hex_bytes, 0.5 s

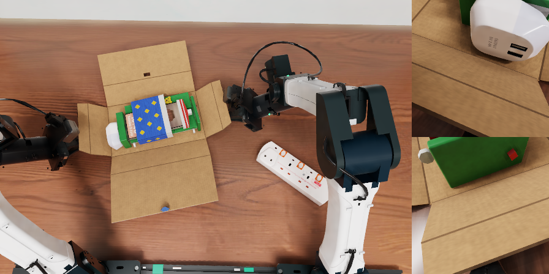R 60 725 364, -76 65 2, 5 2 100, 0. L -332 721 284, 67 65 36, 50 -5 -86, 0. Camera 750, -1 92 39, 100 1 0

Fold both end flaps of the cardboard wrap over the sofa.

9EB7998AE7EF7EC7F3FFF9E68AE8BA7F87F67F9FFF
